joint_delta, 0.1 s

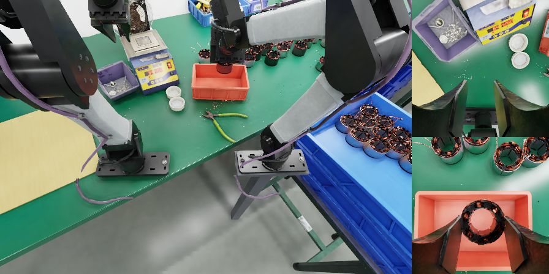R joints 28 79 46 -11 24 20, 339 -83 117, 78 -5 -63, -5 -100 2, 54. L joints 4 75 82 -69 2 3, 268 215 242, 47 1 -88, 1 -100 0, 34. Camera -253 17 544, 54 -4 -84, -4 -100 2

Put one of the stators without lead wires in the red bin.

R500501500500500500460 L500500500500500500501
